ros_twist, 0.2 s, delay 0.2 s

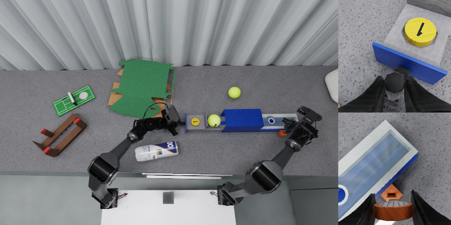R 289 -625 118, 31 -36 -88, -69 -72 5, 35. L 357 -65 64, 31 -67 -68, -91 -42 -1, 20. Camera -1 -4 1056, 38 -1 -92, -3 -100 0

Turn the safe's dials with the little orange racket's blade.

right_twist: {linear: {x: 0.002, y: 0.002, z: -0.003}, angular: {x: 0.02, y: 0.01, z: 0.01}}
right_gripper: {position: 0.000}
left_twist: {linear: {x: 0.000, y: 0.003, z: 0.000}, angular: {x: 0.00, y: 0.00, z: 0.00}}
left_gripper: {position: 0.000}
